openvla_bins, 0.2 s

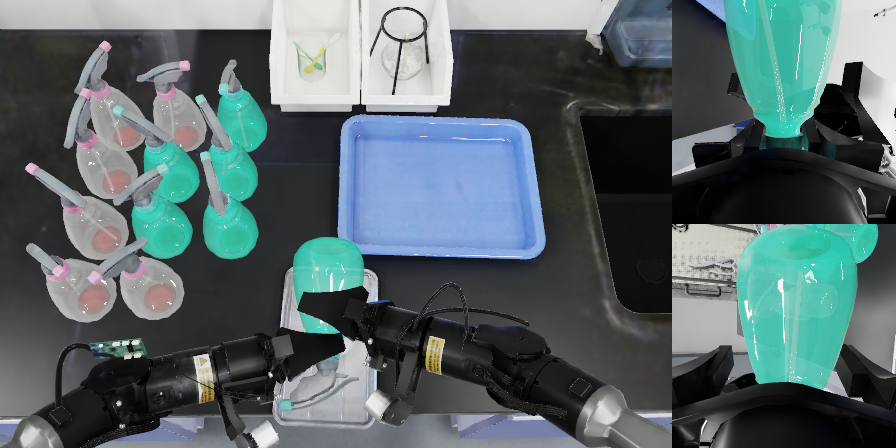R -13 107 649, -89 -16 43, 34 40 85, 86. L -9 144 638, 93 -12 36, 28 -42 -86, 31. Camera 860, 1 -44 -90

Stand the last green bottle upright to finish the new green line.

129 129 127 128 128 128 255 128 128 128 128 128 128 0
